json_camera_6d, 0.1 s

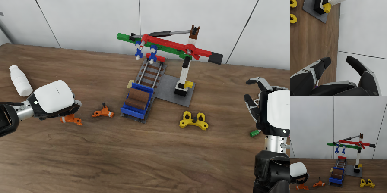R 298 -19 656, -16 -40 90, 1 -91 -41, 29, tips -9 130 178, -6 180 173, -12 129 110, -34 125 105, -51 127 109. L -249 49 756, 2 44 90, 94 -31 13, 4, tips 49 144 166, 45 169 160, 41 132 105, 62 128 97, 78 128 96. Camera 759, -1 -47 -88
{"right": {"position": [0.298, -0.019, 0.656], "rotation": [-0.988, 0.055, -0.147, 0.009, -0.914, -0.405], "gripper": 0.029, "thumb": [-0.009, 0.130, 0.178], "index": [-0.006, 0.180, 0.173], "middle": [-0.012, 0.129, 0.110], "ring": [-0.034, 0.125, 0.105], "little": [-0.051, 0.127, 0.109]}, "left": {"position": [-0.249, 0.049, 0.756], "rotation": [-0.334, -0.842, 0.424, 0.942, -0.310, 0.128], "gripper": 0.004, "thumb": [0.049, 0.144, 0.166], "index": [0.045, 0.169, 0.160], "middle": [0.041, 0.132, 0.105], "ring": [0.062, 0.128, 0.097], "little": [0.078, 0.128, 0.096]}}

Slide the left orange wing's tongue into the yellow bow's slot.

{"right": {"position": [0.298, -0.019, 0.656], "rotation": [-0.988, 0.054, -0.147, 0.011, -0.914, -0.405], "gripper": 0.032, "thumb": [-0.009, 0.130, 0.178], "index": [-0.006, 0.179, 0.172], "middle": [-0.012, 0.129, 0.110], "ring": [-0.034, 0.125, 0.105], "little": [-0.051, 0.127, 0.109]}, "left": {"position": [-0.218, 0.073, 0.744], "rotation": [-0.283, -0.860, 0.425, 0.959, -0.257, 0.118], "gripper": 0.000, "thumb": [0.049, 0.144, 0.166], "index": [0.045, 0.169, 0.160], "middle": [0.041, 0.132, 0.105], "ring": [0.062, 0.128, 0.097], "little": [0.078, 0.128, 0.096]}}
